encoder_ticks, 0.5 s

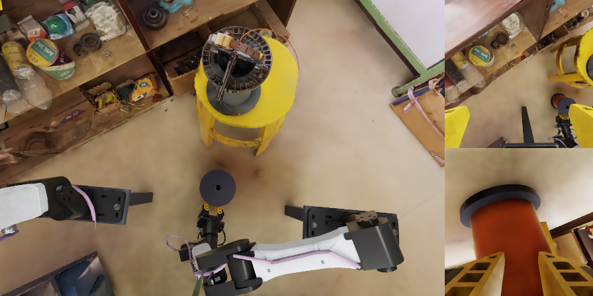R joints 112 205 128 -32 46 -43, -10 27 94, 75 7 -66, 17 94 29, 32. L joints 13 78 97 -84 6 10, 273 355 785, 43 0 -90, 2 -100 1, 94. Camera 57 -12 1041, 18 2 -98, 9 -100 0
3325,4375,3504,1687,2573,1561,32,2195,2936,3150,1090,2114,2167,94

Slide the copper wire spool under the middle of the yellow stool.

3321,4382,3515,1636,2550,1520,33,2195,2936,3150,1090,2114,2167,94
